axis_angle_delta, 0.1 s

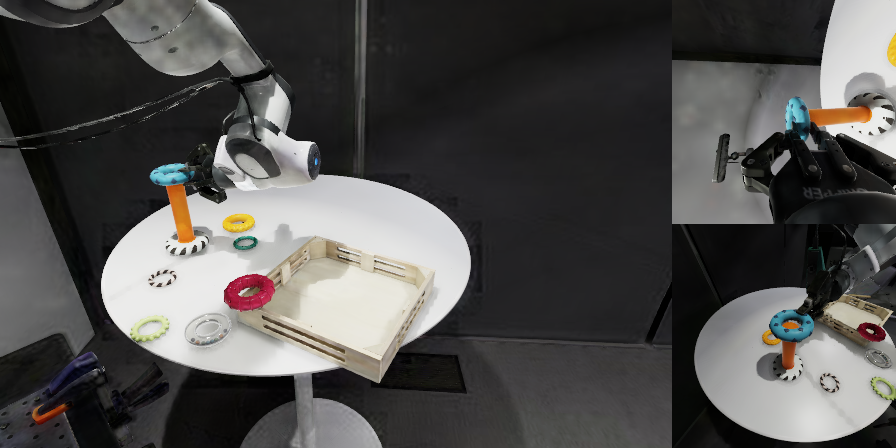R 519 362 199, -35 91 -23, 7 -22 -97, 28. Camera 184 -484 528, 61 64 -48, 72 -69 -1

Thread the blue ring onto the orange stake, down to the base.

position: 0.0 0.1 -2.3; rotation: -0.03 -0.92 0.38 1.0; gripper: 0.0
